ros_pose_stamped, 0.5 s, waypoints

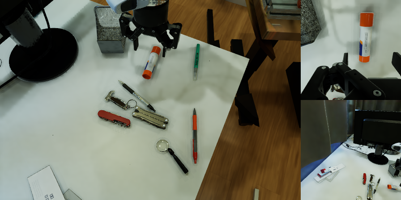R 428 -427 83, 0 0 -100, 22 98 0, 74. Camera 811 -398 544, -46 -4 -89, -8 100 0
pose: {position: {x: 0.4275, y: -0.4272, z: 0.0833}, orientation: {x: 0.110, y: 0.994, z: 0.000, w: 0.002}}
gripper: {position: 0.0744}

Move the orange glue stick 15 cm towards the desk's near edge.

pose: {position: {x: 0.4292, y: -0.4268, z: 0.0187}, orientation: {x: 0.112, y: 0.994, z: -0.002, w: -0.001}}
gripper: {position: 0.0408}
